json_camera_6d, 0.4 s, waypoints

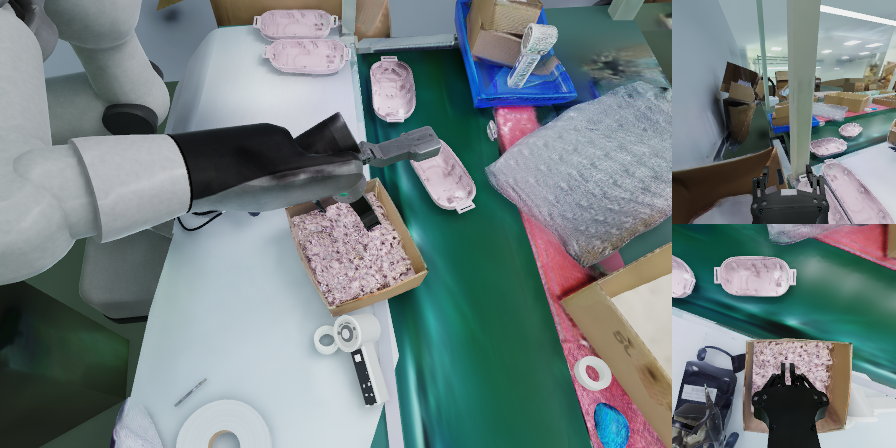R 61 -13 802, 32 32 89, 39 81 -43, 9. L -72 -623 1032, 95 30 11, -22 86 -45, 69. Camera 790, -1 -46 -89
{"right": {"position": [0.061, -0.013, 0.802], "rotation": [0.863, -0.488, -0.130, 0.394, 0.811, -0.432], "gripper": 0.009}, "left": {"position": [-0.072, -0.623, 1.032], "rotation": [0.225, -0.408, -0.885, -0.219, 0.864, -0.454], "gripper": 0.069}}

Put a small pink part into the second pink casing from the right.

{"right": {"position": [0.063, -0.026, 0.780], "rotation": [0.860, -0.491, -0.139, 0.393, 0.812, -0.432], "gripper": 0.000}, "left": {"position": [-0.072, -0.623, 1.032], "rotation": [0.225, -0.408, -0.885, -0.219, 0.864, -0.454], "gripper": 0.069}}
